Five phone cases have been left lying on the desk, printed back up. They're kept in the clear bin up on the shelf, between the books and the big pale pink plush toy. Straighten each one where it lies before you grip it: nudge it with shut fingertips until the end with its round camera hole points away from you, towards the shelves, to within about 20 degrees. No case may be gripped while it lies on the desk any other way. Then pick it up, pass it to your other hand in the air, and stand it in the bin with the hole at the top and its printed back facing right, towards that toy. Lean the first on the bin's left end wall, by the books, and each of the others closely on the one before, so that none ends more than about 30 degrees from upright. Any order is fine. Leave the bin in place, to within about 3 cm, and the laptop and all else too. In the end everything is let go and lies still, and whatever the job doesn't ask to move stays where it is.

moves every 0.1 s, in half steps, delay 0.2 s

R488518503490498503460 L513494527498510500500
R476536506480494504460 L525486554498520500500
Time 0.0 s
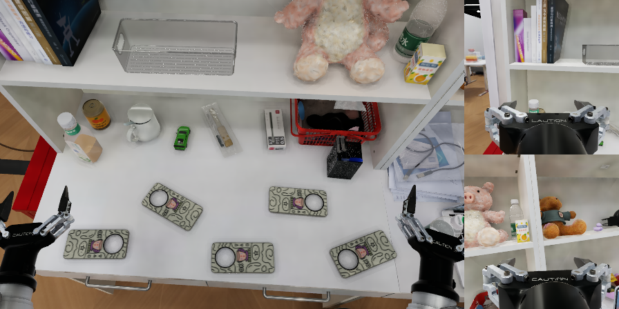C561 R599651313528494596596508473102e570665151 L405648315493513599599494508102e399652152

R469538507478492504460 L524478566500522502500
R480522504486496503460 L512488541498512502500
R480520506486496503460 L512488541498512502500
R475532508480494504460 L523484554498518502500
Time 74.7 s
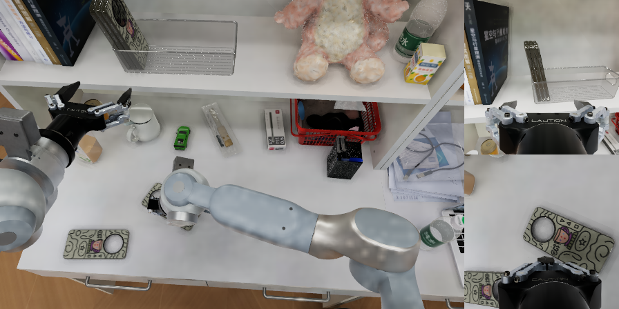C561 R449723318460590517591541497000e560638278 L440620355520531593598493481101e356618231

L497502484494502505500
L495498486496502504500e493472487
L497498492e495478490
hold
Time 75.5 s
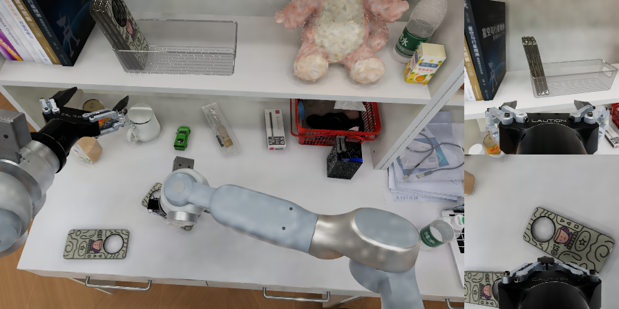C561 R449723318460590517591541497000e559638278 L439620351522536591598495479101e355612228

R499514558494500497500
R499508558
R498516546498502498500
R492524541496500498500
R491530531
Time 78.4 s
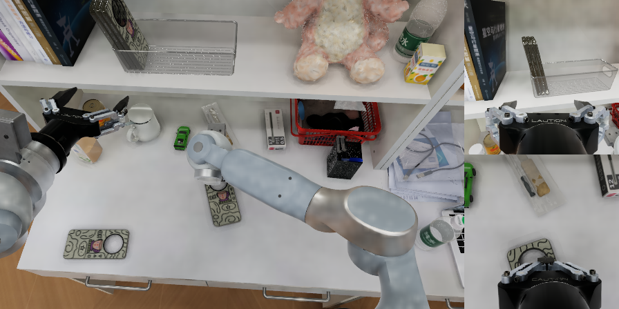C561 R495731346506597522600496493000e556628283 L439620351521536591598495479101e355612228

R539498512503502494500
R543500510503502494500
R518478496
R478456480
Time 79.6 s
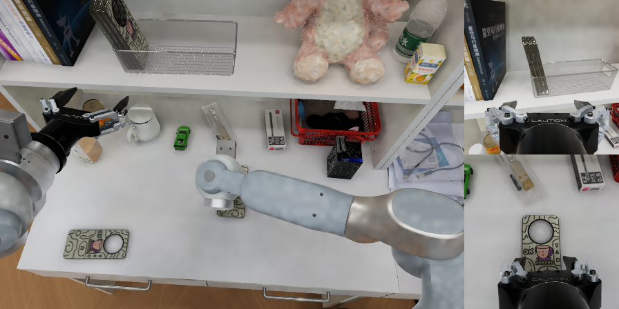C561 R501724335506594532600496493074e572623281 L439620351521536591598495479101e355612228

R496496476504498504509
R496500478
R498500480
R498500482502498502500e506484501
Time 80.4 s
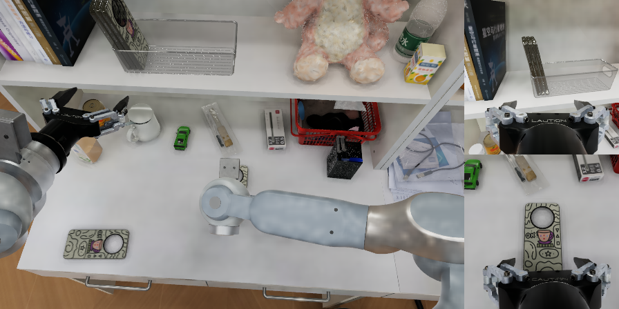C561 R500722327501593537600501494101e578620279 L439620351521536591598495479101e355612228

hold
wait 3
R499524512
R498548524
R502552524
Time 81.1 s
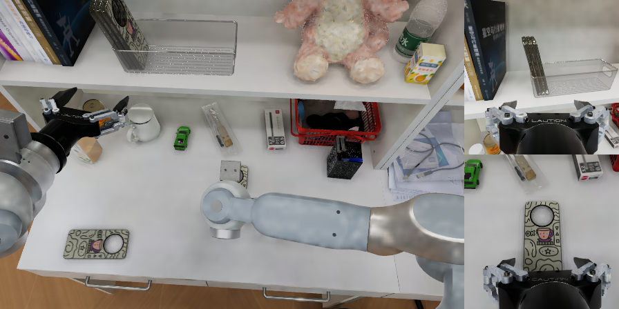C561 R500723327500593537600502494101e578621279 L439620351521536591598495479101e355612228

R504542520
R503526512
R502518504
R498508500500500500467
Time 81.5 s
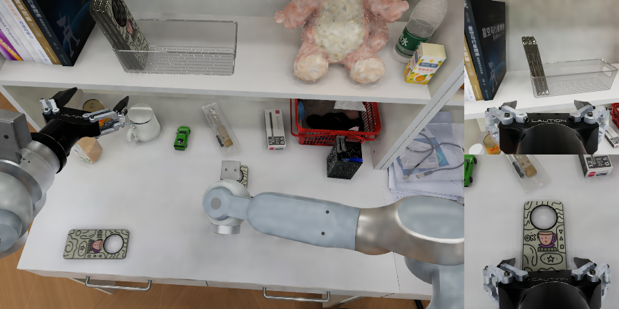C561 R500731331500593537600502494101e575624279 L439620351521536591598495479101e355612228

R498504498500500500467e498512496 Le498490496
R498502500500500500476 Le498490496
R498502498500500500490
R500502500500500498490
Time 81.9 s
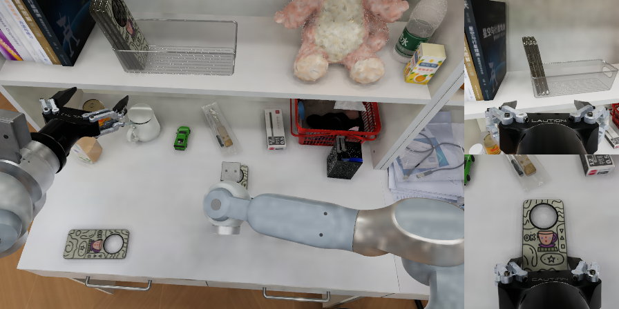C561 R500733332500593538600502494080e575625279 L439620351521536591598495479101e354611228

R500502500500500498490
R500472500
R500442500
R496446504502498502490
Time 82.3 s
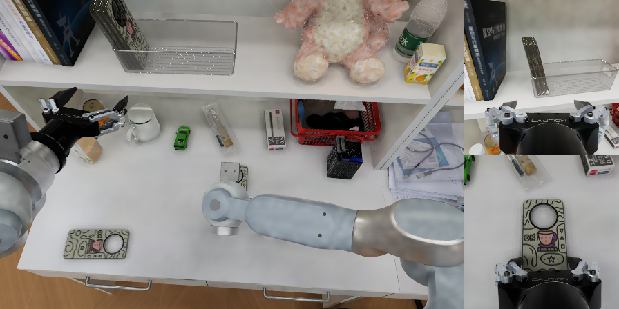C561 R500732331501593537600501494080e575625279 L439620351521536591598495479101e354611228

R488444503509492507490
R487436495511488509490
R486442495511488509490
R479442494513484513490 L513514487495506486460
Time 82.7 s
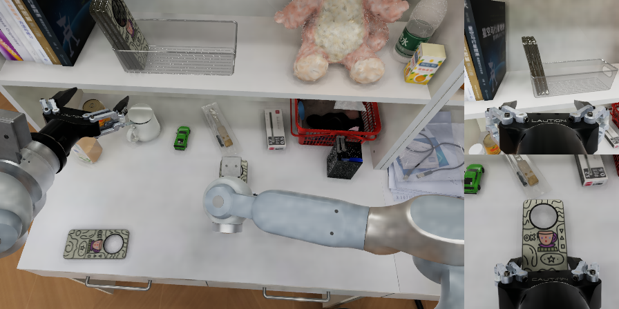C561 R500722331498592540600504497080e579621278 L439620351521536591598495479101e354610227

R477434490518480516490 L527528471488512475460
R485452493513488511490e536498479 L512522481491506487460
R481452492513486511490e536504477 L514520483493506487470
R475440488517480514490 L529528471490510475482
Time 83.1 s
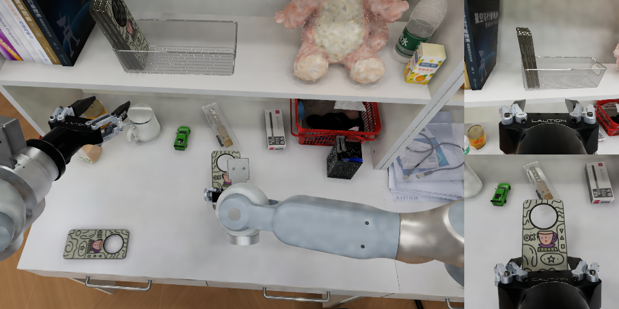C561 R497711331485587548599512509080e588617275 L442624348530538588595484475066e353607223

R487456491511486511490 L514522481493506485491
R483454490511486511490 L516526480493506487500
R477436492519480514490 L527532471490510477500
R475426488522478518490 L529542465485512473500
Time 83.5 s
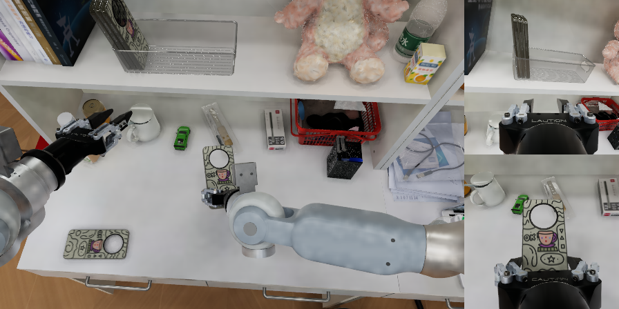C561 R493703330473580553596519520080e595616270 L447628344540538584591470471043e352602218

R477428486520478518490e548500457 L529542467485512473500
R477428486520478518490e544504456 L527540469485512473500
R477428486520478518490 L525542470485512473500
R477428486522476518490 L523542470485510473500
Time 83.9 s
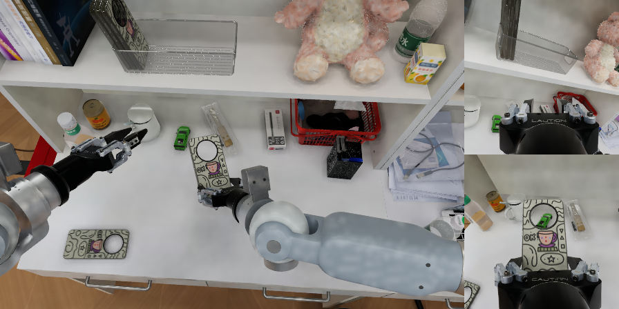C561 R488689329455567558588526539080e604614262 L454634337555535576579450466043e352597214

R477428488522478518490 L525544470483510473500
R479428490520480516490 L527542469486512475500
R479434490519480514490 L524536474488510477500
R488452497513488511490e514508477 L514528483491506485500
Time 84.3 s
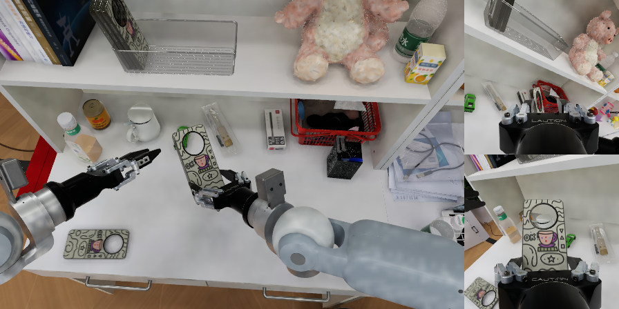C561 R482676327437551558577530557080e611613255 L461642330568530567564431465043e352595213

R496480500505496506490e507512487 L514520505495502494500
R498492500 L520514520
L522510522
R500496502 L511502515
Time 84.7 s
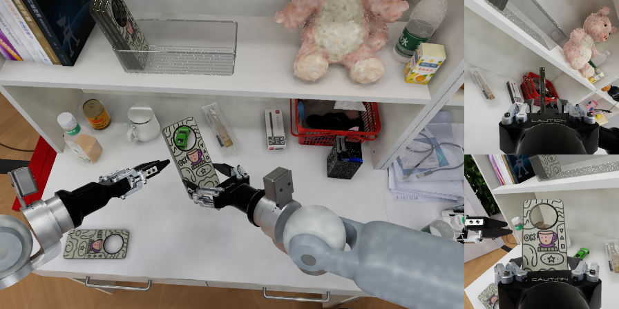C561 R479669327429543556570530565080e614614251 L465647328574527562556424466043e352598216

R500496500 L509502513
R500496502 L509504513
L511502513
L509502513
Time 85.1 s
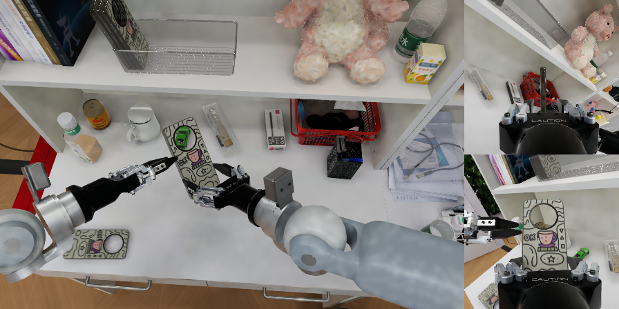C561 R479669327429543556570530565080e614614251 L468648331574527562556424467043e352605219

L509502513
L509504513
L507502511
L503500506502500500460
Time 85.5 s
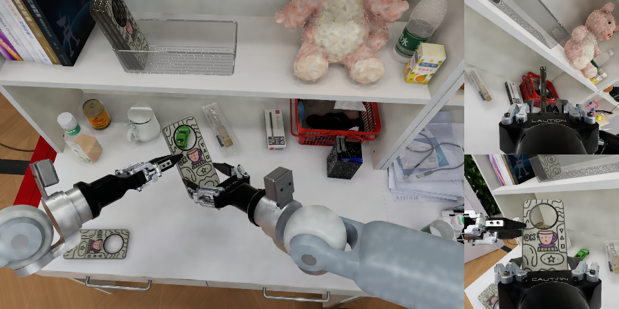C561 R479668327429543556570530565080e614614251 L470649333574527562556424466043e353609222

L498498504502500500460
L498500504500500500469
L500500502500500500488
L500500500500500500491
